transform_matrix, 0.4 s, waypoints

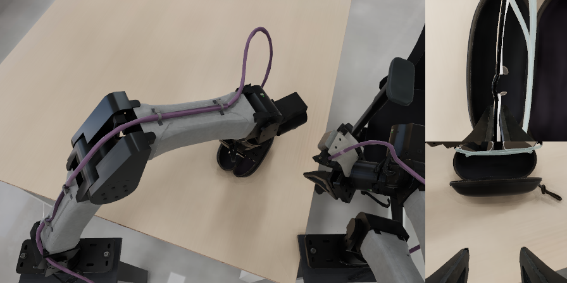R 164 -231 115, 43 63 -65, 82 -57 -1, 41. L 250 -68 76, 34 11 -93, -48 -83 -27, 4. Camera -77 -2 727, 45 -1 -89, -2 -100 0
right matrix: 0.375 0.820 0.432 0.164 0.527 -0.572 0.629 -0.231 0.763 -0.008 -0.647 0.115; gripper: 0.041
left matrix: 0.806 -0.482 0.344 0.250 -0.543 -0.833 0.106 -0.068 0.236 -0.272 -0.933 0.076; gripper: 0.004

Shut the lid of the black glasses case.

right matrix: 0.386 0.818 0.425 0.164 0.525 -0.574 0.628 -0.231 0.758 -0.019 -0.652 0.115; gripper: 0.040
left matrix: 0.810 -0.477 0.342 0.249 -0.534 -0.840 0.093 -0.069 0.243 -0.258 -0.935 0.046; gripper: 0.000
